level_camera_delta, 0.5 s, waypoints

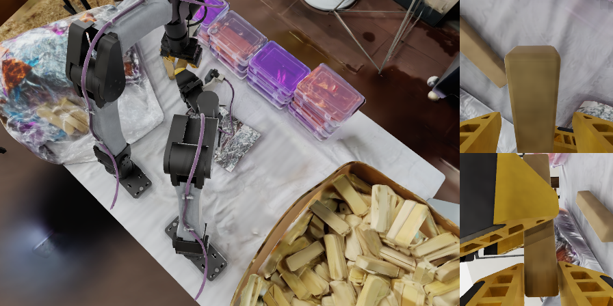R -153 783 460, -57 1 82, -1 100 -3, 24. L -143 784 507, -1 100 -2, 96 1 -29, 56. Camera 893, 0 96 26, 100 0 0

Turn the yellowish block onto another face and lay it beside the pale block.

R500501500500500500488 L498497499501500500459
